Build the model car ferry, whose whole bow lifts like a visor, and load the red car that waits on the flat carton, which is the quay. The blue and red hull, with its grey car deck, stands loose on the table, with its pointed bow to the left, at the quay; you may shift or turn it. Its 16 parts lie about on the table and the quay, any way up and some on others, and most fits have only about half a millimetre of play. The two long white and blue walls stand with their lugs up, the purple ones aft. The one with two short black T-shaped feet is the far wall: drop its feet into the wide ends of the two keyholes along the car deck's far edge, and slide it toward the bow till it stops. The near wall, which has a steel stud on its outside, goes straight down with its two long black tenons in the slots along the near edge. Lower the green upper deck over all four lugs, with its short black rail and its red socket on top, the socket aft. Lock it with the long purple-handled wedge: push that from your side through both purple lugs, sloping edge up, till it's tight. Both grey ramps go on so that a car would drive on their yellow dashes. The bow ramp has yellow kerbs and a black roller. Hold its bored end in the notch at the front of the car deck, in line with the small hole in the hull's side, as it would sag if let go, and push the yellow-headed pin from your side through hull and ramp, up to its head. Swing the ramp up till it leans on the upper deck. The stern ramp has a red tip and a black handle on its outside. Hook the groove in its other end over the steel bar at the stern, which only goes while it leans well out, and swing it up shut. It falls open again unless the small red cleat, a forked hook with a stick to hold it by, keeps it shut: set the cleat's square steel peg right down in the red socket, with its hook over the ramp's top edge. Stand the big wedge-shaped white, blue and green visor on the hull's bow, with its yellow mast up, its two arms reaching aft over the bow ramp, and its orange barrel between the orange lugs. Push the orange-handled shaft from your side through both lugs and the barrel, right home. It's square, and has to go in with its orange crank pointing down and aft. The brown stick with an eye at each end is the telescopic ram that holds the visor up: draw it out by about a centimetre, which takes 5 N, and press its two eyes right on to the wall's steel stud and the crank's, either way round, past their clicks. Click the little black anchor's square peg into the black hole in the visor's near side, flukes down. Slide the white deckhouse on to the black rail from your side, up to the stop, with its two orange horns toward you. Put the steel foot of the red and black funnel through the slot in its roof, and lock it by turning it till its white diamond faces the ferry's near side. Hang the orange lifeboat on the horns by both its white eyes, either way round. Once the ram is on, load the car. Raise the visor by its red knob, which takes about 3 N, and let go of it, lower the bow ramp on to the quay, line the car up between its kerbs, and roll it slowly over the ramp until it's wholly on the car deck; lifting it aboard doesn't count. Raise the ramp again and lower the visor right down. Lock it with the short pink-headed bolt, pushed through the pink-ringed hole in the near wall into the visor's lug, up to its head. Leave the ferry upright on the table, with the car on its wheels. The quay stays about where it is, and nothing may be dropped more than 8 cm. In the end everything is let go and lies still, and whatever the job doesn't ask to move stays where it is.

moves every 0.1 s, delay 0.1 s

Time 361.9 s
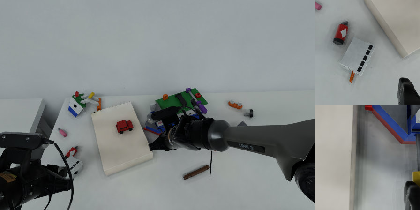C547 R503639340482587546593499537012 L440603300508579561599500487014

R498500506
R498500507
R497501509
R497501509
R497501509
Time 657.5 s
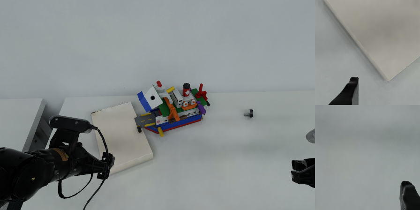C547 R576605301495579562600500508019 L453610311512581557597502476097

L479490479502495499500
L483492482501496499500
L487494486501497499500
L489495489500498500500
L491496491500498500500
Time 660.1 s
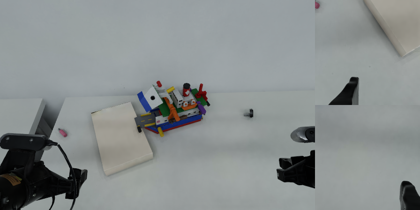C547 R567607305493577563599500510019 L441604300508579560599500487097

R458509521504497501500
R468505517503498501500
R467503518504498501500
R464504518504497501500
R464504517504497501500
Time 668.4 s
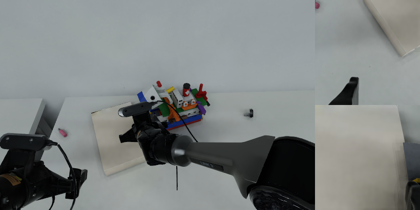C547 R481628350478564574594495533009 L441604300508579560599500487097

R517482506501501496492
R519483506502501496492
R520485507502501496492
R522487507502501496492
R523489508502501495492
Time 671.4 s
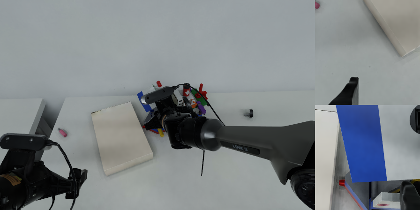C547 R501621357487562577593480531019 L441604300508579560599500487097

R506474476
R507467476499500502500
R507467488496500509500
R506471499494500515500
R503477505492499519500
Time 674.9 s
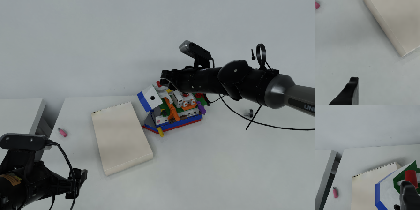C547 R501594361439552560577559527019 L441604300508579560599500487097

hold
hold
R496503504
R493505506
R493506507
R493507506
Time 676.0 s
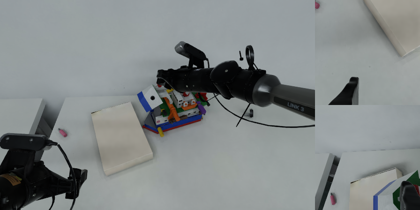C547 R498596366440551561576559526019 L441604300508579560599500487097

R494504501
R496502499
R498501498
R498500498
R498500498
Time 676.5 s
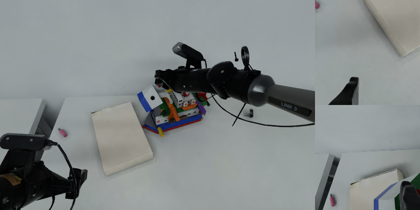C547 R497597367440551561576559526019 L441604300508579560599500487097

R498500498
R498500498
hold
hold
hold
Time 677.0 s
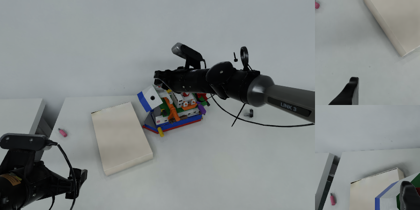C547 R497598366440552561577559526019 L441604300508579560599500487097

hold
R500500500500500500481
R500500500500500500481
R501501500500500500490
R501500500500500500490
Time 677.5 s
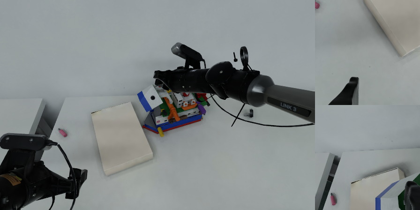C547 R497597366439552561577559526011 L441604300508579560599500487097

R501500500500500500490
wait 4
R495502499501500498490
R490505497501500496490
R486507496502501495490
R482509494502500494490
R481511494502499494490
R481512494502499494490
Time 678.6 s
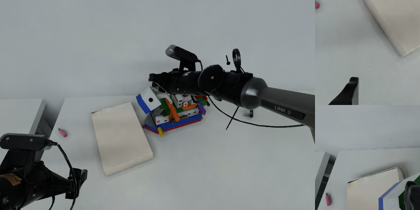C547 R493599365443554562580553527011 L441604300508579560599500487097

R482513494502499494490
R482515494502500493490
R483516495502500493490
R483517495502499493490
R485518495502499493490
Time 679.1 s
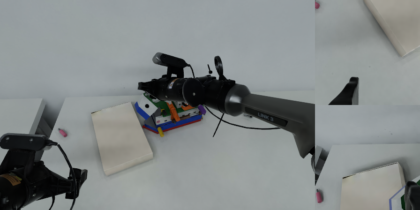C547 R488603363448556564584546528011 L441604300508579560599500487097

R486519496501499494490
R487520496502500494490
R488521496502500493490
R490522497502500493490
R491522498502500493490
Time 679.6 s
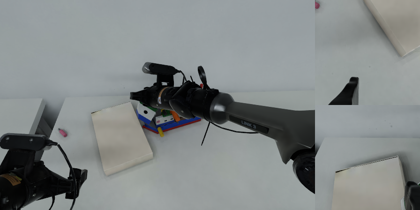C547 R484609362453559566588538529011 L441604300508579560599500487097

R494516499501500495490
R496515499501500495490
R497514499501500495490
R497513499500500496490
R497513499500500495490
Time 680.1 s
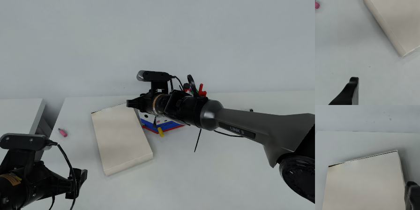C547 R482614361456560567590532530011 L441604300508579560599500487097

R498513500501500495490
R498511500501500496490
R499512500501500496490
R499512500501500496490
R499511500500500496490
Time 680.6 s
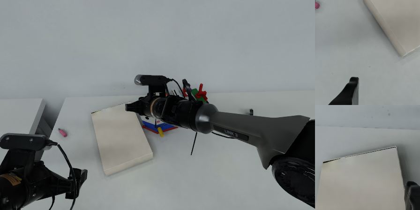C547 R482617361458561567591529530011 L441604300508579560599500487097

R500508500
R500505500
R500504500
R500504500
R500505500
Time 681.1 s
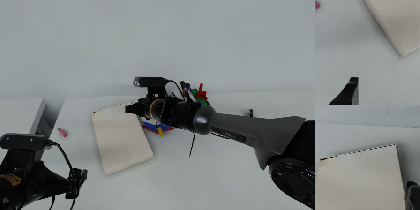C547 R481618361459561567591527531011 L441604300508579560599500487097

R500504500
R500503500
hold
hold
hold
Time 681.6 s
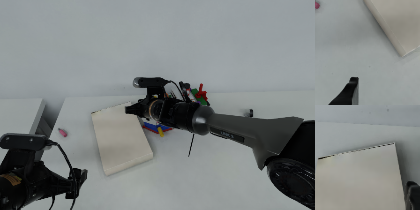C547 R481619361460562567591527530011 L441604300508579560599500487097

R500501500500500500517
R500501500500500500517
R500501500500500500513
hold
R500496500
R500497500
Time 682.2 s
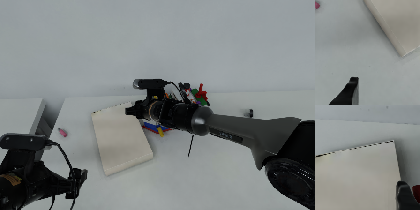C547 R482620361460562567592526531027 L441604300508579560599500487097

R500497500
R500497500
R500497500
R504489492
R509481485
R509469484
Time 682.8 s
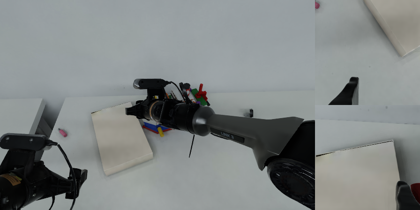C547 R482619360460562567592526530027 L441604300508579560599500487097

R507462487
R516460494499501498500
R526461498497504496500
R536476502496506494500
R544489506496507493500
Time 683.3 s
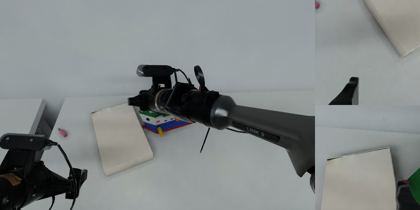C547 R489602356463564567593524528027 L441604300508579560599500487097

R548500508496508492500
R535505505496505493500
R534507504496505493500
R537506504495506493500
R544506504495507492500
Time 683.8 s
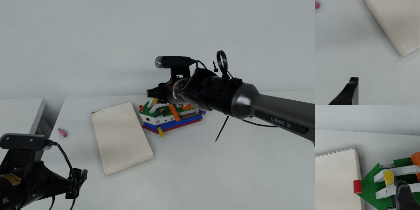C547 R504602358475570567597516519027 L441604300508579560599500487097

R534505504496505494500
R535505503496505494500
R538506503496506494500
R544506504495507492500
R534505503496505494500
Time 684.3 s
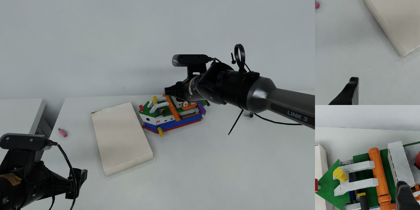C547 R519604360487575565599508510027 L441604300508579560599500487097

R535505503496505493500
R538505503496506493500
R544506504495507492500
R535504503496505494500
R535504503497505493500
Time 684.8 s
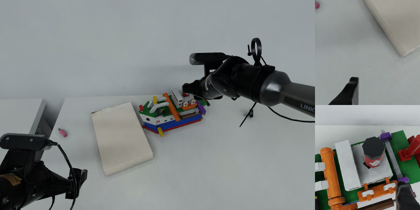C547 R534605362499579562600500501027 L441604300508579560599500487097

R538504504496505492500
R545505504496506491500
R535504503496505493500
R536503504497505493500
R539503504496505493500
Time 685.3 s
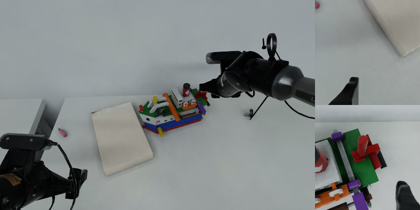C547 R546606363509581558600493494027 L441604300508579560599500487097

R545504506496506491500
R535503505497505493500
R535504505496505493500
R538506505496505492500
R544507506495506491500
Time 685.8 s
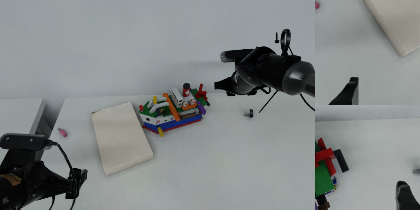C547 R561607364521582553598483487027 L441604300508579560599500487097

R534506504496505493500
R532513504496505493500
R533521504496505493500
R536526505495505493500
R529533503496505495500
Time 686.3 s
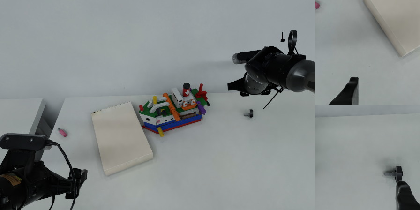C547 R575611366533582548594473481027 L441604300508579560599500487097

R518537502497503497500
R508536501
R504532502
R502525502
R502521502
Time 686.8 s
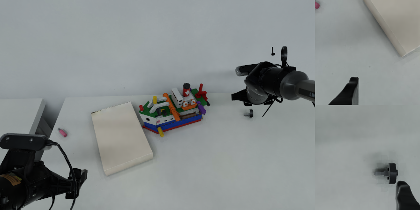C547 R579622366536582545593470480027 L441604300508579560599500487097

R502518501
R503517500
R503516500
R502515500
R502515500
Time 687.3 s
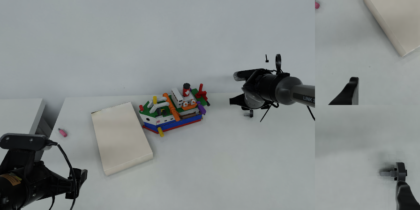C547 R579626366536582545593470480027 L441604300508579560599500487097

R503515500
R502512500
R502510499
R503507499
R503507499
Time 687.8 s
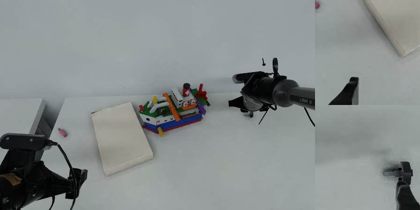C547 R579629366536582545593470479027 L441604300508579560599500487097

R503506499
R503506499
R502505499
R501504500
R501502500
hold
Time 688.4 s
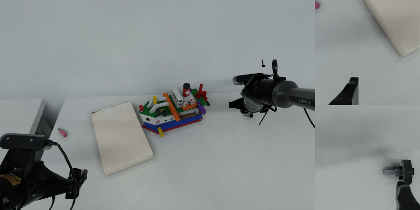C547 R579631366536582545593470480027 L441604300508579560599500487097

hold
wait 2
R503506504
R505510508
R506511509
R505508510
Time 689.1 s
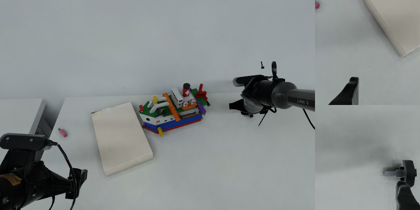C547 R581634367536582544593470480027 L441604300508579560599500487097

R504506510
R503505509
R502502507
R502502507
R502502507
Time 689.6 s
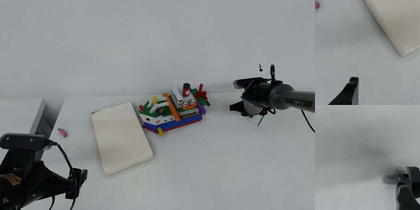C547 R582637369536582544593470480027 L441604300508579560599500487097

R502503508
R502503507
R501501506
R500499505
R500497504
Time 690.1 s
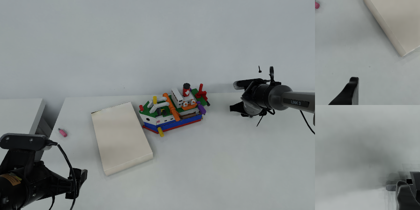C547 R583639370536582544593470480027 L441604300508579560599500487097

R500496504
R500496503
R500496503
R499497503
R500498502
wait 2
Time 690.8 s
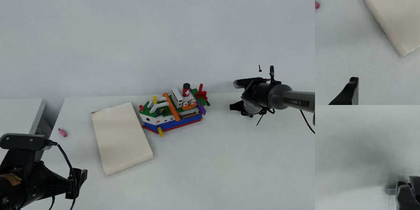C547 R583638371536582544593470480027 L441604300508579560599500487097

hold
R500500500500500500473
R500500500500500500474
R500500500500500500487
R500500500500500500491
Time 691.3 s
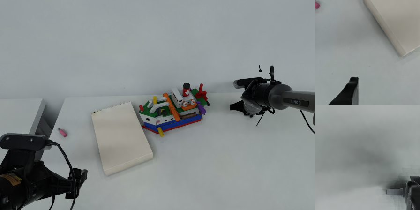C547 R583638371536582544593470480010 L441604300508579560599500487097

R500500500500500500491
R500500500500500500491
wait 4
R498488499 L510494498498500493460
R496477497500501502491 L521488497495500486460
R489470489500505507491 L529483495492500480460
R482469481500509513491 L533481494490501478465
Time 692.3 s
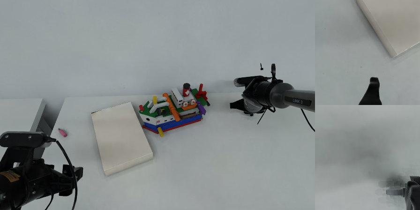C547 R583635371535582545594472479010 L445601300514580559599491488058

R477474475499512517491 L534482493490501477478
R472481470498513520491 L534483493489501477492
R471486468497514521491 L534484493489501477500
R471487467497514521491 L534483493489501477500
R471486468497514521491 L535482493489502476500
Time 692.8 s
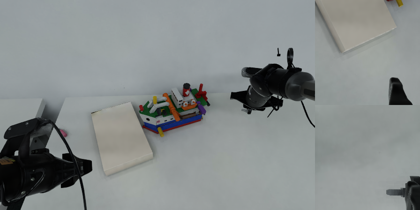C547 R574624362521589540592496460010 L459592297542577549590457490030

R470486468497514522491 L535482494489501476500
R470486468496514522491 L535481493489501476500
R470486468495514522491 L535481493489501476500
R470486468495514522491 L535480493488501476500
R471486468495513522491 L535480493488502476500
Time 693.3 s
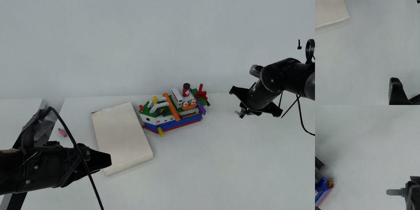C547 R564618351503593536579520442010 L471584296564565541572430497030

R470486468494513522491 L536480493488502476500
R470485468493513523491 L536480492488502476500
R470485468493513523491 L535480492488502476500
R470485468493512523491 L535481492488502476500
R470485469492512523491 L532483492488502478500
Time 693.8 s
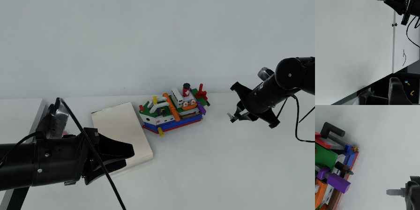C547 R553611341482593532558537428010 L485575293583545532546411506030

R470484469491511523491 L530485494489501479500
R470484469491511523491 L519492497492500486500
R471483469490511523491 L510498499495500493500
R472483469490511523491 L504502500497500498500
R472483469489510523491 L502504499
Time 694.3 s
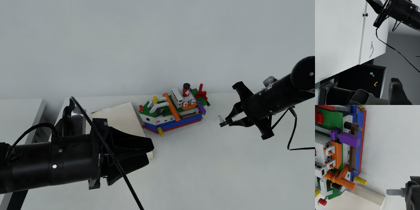C547 R543604332462588529536543417010 L492571292590533529530406514030

R471483469489509523491 L502504499
R470483468488509523491 L502504500
R470482468488509523491 L502504500
R470481468487508523491 L501503500
R470481469487507523491
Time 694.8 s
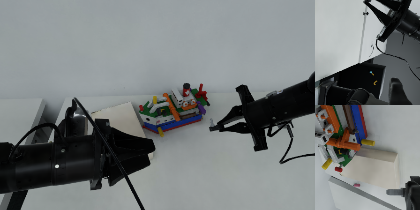C547 R533597321440576526508538408010 L493572292590533528530406515030

R470480469486506523491
R469480468486505524491
R469479467485505524491
R469479467485504524491
R469478467484504523491
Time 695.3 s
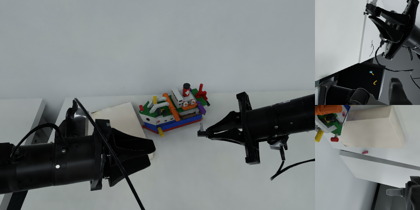C547 R522589311423560522489522403010 L493572292590533528529406516030

R470478467483502523491
R471478468483501522491
R478483476488500516491
R481485478489500515491
R482486479489499514491
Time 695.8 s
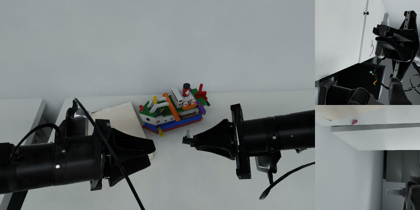C547 R514583302412545517482503402010 L493572292590533528529406516030

R483486478489499514491
R485487481491498511491
R487488483492498510491
R489490485493498509491
R490490486493498508491
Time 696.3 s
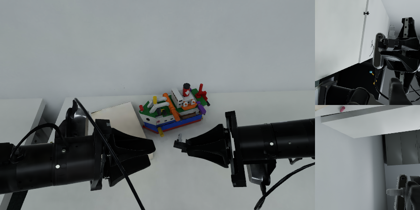C547 R509580298408535514481491402010 L493572292590533528529406516030

R491490486493498508491
R491490486494498508491
R491491486494498508491
R492492487495498507491
R494493489496498505491
